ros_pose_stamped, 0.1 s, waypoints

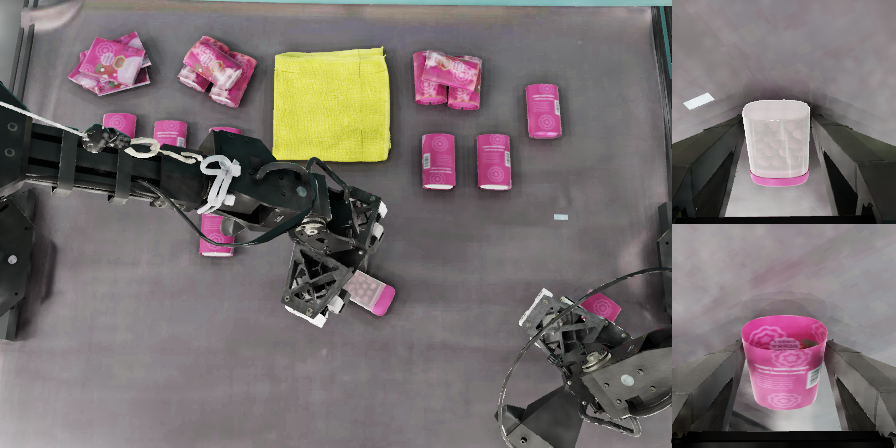R -70 -279 32, 32 -24 -92, 57 82 -1, 41. L -12 -8 13, -13 -20 -97, 88 -47 -2, 34. Camera -169 6 806, 28 1 -96, 2 -100 0
right_pose: {position: {x: -0.0697, y: -0.2791, z: 0.0324}, orientation: {x: 0.294, y: 0.934, z: -0.067, w: 0.191}}
right_gripper: {position: 0.0412}
left_pose: {position: {x: -0.0117, y: -0.0076, z: 0.0134}, orientation: {x: 0.849, y: 0.514, z: -0.107, w: 0.054}}
left_gripper: {position: 0.0340}

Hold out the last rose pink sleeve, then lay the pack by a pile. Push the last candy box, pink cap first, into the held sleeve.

right_pose: {position: {x: -0.0506, y: -0.2386, z: 0.0724}, orientation: {x: 0.106, y: 0.975, z: -0.024, w: 0.194}}
right_gripper: {position: 0.0296}
left_pose: {position: {x: -0.0017, y: -0.0074, z: 0.0534}, orientation: {x: 0.848, y: 0.515, z: -0.109, w: 0.061}}
left_gripper: {position: 0.0239}
